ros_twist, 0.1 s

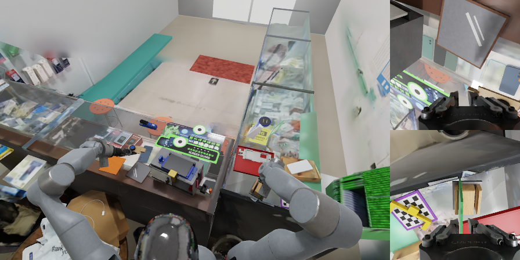R 385 -459 162, 31 -24 -92, 62 78 0, 17. L 677 274 91, 41 -51 -75, 21 86 -47, 17. Camera -105 -49 1154, 67 -5 -74, -6 -100 1

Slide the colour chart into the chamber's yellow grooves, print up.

right_twist: {linear: {x: 0.000, y: 0.000, z: 0.000}, angular: {x: 0.00, y: 0.00, z: 0.00}}
right_gripper: {position: 0.018}
left_twist: {linear: {x: 0.095, y: 0.323, z: -0.124}, angular: {x: 1.25, y: -0.01, z: -0.26}}
left_gripper: {position: 0.018}
